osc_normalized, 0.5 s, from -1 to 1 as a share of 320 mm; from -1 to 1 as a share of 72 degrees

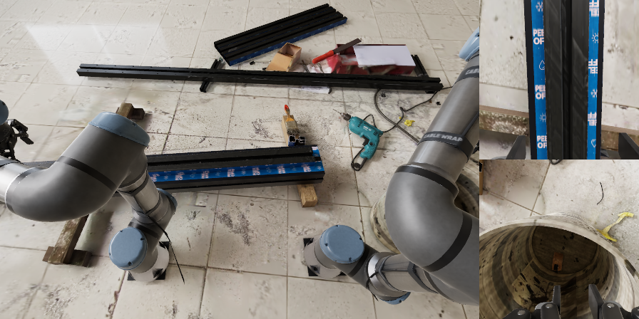R 203 -682 419, -17 5 -98, 30 -95 -10, 31. L 295 702 300, 0 0 -100, 100 6 0, 88. Camera -184 -25 1021, 52 0 -85, -2 -100 -2

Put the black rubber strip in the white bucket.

[0.275, -0.040, -0.310, -0.092, 0.081, 0.170, 0.53, 0.000, 0.000, 0.000, 0.000, 0.000, 0.000, -1.00]
